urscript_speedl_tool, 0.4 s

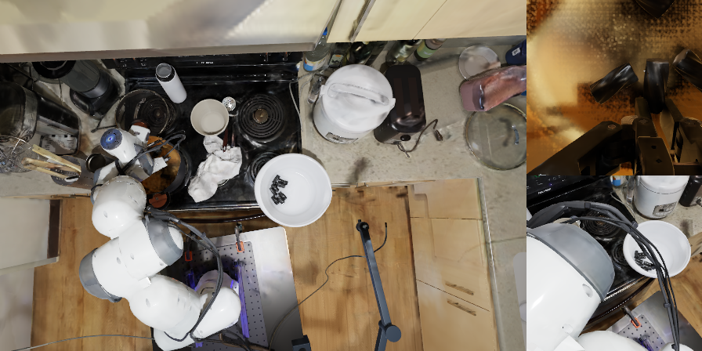R -456 1224 217, 0 100 -1, -88 0 -48, 16. Camera 1250, 0 99 12, 100 0 0

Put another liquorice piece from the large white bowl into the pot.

speedl(in_tool([0.000, -0.001, 0.000, 0.00, 0.00, 0.00]), a=5)
rq_move(210)
